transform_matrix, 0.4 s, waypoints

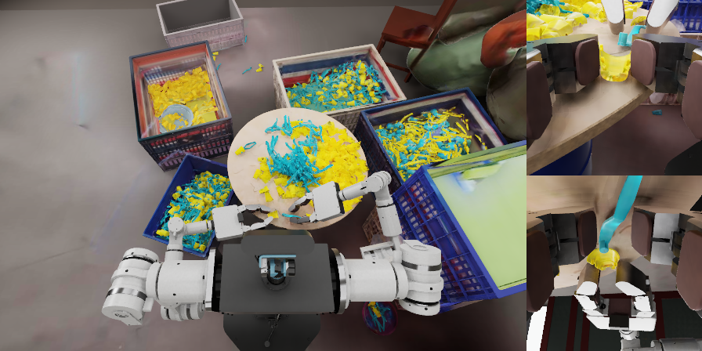R 363 -105 19, -4 67 -74, -100 -5 1, 40. L 365 4 20, 23 -96 -16, -97 -23 0, 28. Camera -102 27 1354, 46 1 -89, 0 -100 -1
right matrix: 0.031 -0.999 -0.036 0.363 -0.739 -0.047 0.672 -0.105 -0.673 0.006 -0.740 0.019; gripper: 0.040
left matrix: 0.037 -0.972 0.232 0.365 -0.159 -0.235 -0.959 0.004 0.987 -0.001 -0.163 0.020; gripper: 0.028

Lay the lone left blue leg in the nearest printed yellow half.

right matrix: 0.032 -0.999 -0.039 0.365 -0.738 -0.051 0.673 -0.106 -0.674 0.007 -0.739 0.019; gripper: 0.039
left matrix: 0.037 -0.972 0.232 0.365 -0.159 -0.235 -0.959 0.004 0.987 -0.002 -0.163 0.020
